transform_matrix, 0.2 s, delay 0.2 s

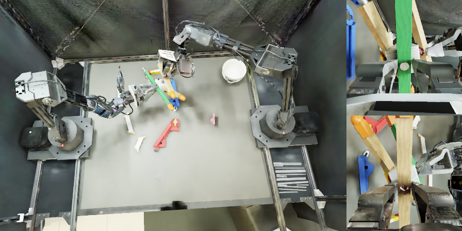R 196 12 195, -40 44 -81, -6 87 50, 20. L 167 64 153, 49 -87 -5, 3 -4 100, 20. Camera -283 1 1022, 34 -1 -94, -5 -100 -1
right matrix: -0.917 -0.056 -0.395 0.196 -0.242 0.866 0.438 0.012 0.318 0.498 -0.807 0.195; gripper: 0.020
left matrix: 0.872 0.028 0.488 0.167 0.489 -0.043 -0.871 0.064 -0.004 0.999 -0.052 0.153; gripper: 0.020

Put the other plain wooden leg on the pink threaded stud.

right matrix: -0.915 -0.061 -0.399 0.194 -0.247 0.866 0.435 0.015 0.319 0.496 -0.807 0.190; gripper: 0.000
left gripper: 0.000
